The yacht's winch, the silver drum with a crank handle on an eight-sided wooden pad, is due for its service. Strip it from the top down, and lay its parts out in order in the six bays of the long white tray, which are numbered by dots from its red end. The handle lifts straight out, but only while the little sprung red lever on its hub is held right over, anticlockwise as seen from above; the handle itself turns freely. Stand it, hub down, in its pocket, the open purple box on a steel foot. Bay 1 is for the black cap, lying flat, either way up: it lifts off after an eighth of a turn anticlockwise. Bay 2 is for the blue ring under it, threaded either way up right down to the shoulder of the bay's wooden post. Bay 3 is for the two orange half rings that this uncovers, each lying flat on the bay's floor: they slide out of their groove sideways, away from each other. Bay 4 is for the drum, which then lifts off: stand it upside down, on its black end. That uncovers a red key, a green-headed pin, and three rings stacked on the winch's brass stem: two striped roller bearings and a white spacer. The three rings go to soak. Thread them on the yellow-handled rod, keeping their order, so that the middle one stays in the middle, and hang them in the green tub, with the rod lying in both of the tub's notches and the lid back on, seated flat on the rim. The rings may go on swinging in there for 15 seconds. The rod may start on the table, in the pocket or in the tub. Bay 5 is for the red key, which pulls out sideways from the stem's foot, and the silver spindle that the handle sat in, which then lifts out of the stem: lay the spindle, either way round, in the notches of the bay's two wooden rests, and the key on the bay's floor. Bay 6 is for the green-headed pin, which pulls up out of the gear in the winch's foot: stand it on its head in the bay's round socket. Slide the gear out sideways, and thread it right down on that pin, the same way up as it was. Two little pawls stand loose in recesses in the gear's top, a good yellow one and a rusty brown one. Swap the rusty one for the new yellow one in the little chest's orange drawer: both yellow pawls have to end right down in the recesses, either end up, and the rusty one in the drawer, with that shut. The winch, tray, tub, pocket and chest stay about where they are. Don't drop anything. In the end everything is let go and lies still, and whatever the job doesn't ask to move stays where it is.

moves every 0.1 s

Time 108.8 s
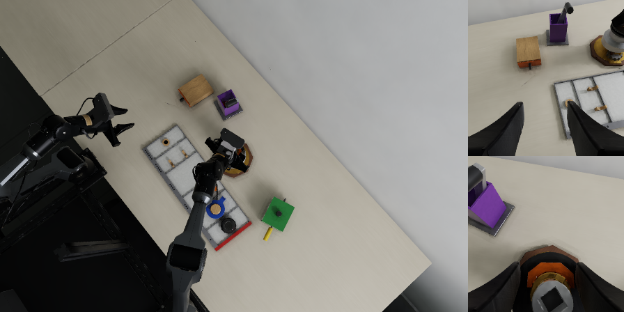C578 R502814325537579548580500440056 L416790343567567533544500410045

R502499502
hold
hold
hold
hold
R500500500500500500495
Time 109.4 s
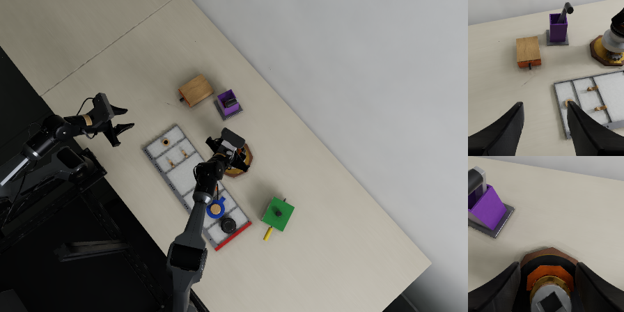C578 R502814326537579549580500440056 L416790343567567533544500410045

R500500500500500500495
R500500500500500500490
R500500500500500500490
R500500500500500500490
R499500500500500500490
